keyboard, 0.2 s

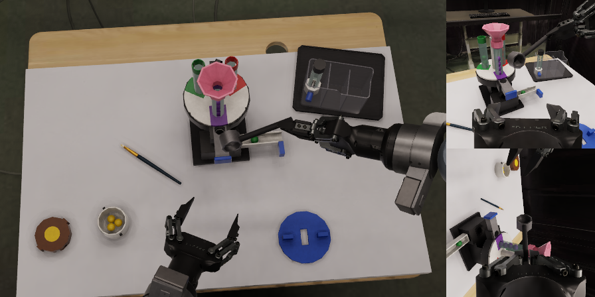R 101 893 339, -83 44 34, -44 -89 6, 10. L -14 956 216, 31 52 79, 93 0 -36, 77. Camera 1147, 0 95 32, 100 0 0

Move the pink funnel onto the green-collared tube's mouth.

R> x10 L> a13 r20 w4 i1 e5
